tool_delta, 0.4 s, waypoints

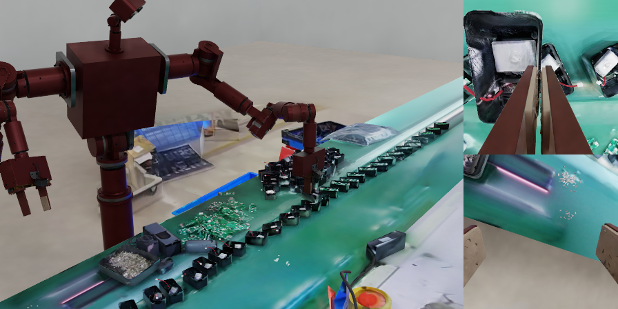R -538 627 1287, 29 89 -36, -32 -27 -91, 74. L 273 750 1693, 2 100 -6, -66 -4 -75, 1. Base. Head 44 51. Camera 854, 0 34 94, 100 0 0

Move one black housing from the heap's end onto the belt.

R500500500500500500500 L552507518502503498499 B500500500 E500500
